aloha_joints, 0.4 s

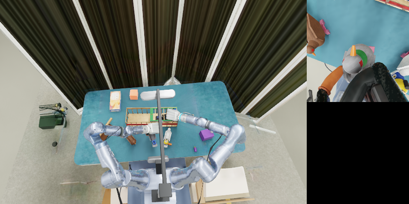R joints 45 -57 40 -102 -25 -4 -106, 435 -142 186, -5 -10 -99, 32 94 -11, 66, tips -43 82 127, -59 137 143, -43 77 79, -57 76 66, -73 78 57. L joints -77 -64 -18 -109 2 8 103, 329 35 138, -21 21 -95, 24 -94 -26, 52, tips 16 88 127, 34 137 143, 30 84 80, 44 81 69, 59 84 56. Camera -103 22 1354, 51 -1 -86, -6 -100 -2
[-1.344, -1.116, -0.310, -1.898, 0.033, 0.146, 1.798, 0.52, 0.016, 0.088, 0.127, 0.034, 0.137, 0.143, 0.030, 0.084, 0.080, 0.044, 0.081, 0.069, 0.059, 0.084, 0.056, 0.790, -0.997, 0.705, -1.785, -0.428, -0.062, -1.858, 0.66, -0.043, 0.082, 0.127, -0.059, 0.137, 0.143, -0.043, 0.077, 0.079, -0.057, 0.076, 0.066, -0.073, 0.078, 0.057]

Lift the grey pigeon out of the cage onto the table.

[-1.209, -1.256, -0.375, -1.674, 0.213, -0.217, 1.981, 0.06, 0.016, 0.087, 0.127, 0.034, 0.137, 0.143, 0.030, 0.084, 0.080, 0.044, 0.081, 0.069, 0.059, 0.084, 0.056, 0.790, -0.997, 0.705, -1.785, -0.428, -0.062, -1.858, 0.71, -0.043, 0.082, 0.126, -0.059, 0.136, 0.143, -0.043, 0.077, 0.079, -0.057, 0.076, 0.066, -0.073, 0.078, 0.057]
